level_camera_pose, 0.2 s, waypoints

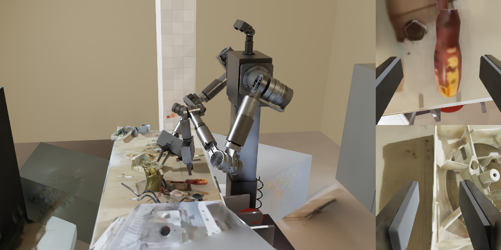R -147 843 1730, -49 80 -35, -82 -28 49, 26. L 14 811 1562, 11 99 -4, 12 3 99, 52. Camera 896, 0 34 94, 100 0 0
R463711683451580465418472549026 L504703640511599496512503599052

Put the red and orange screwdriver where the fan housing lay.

R466703686452581467420474554035 L510710641512599497511501599053
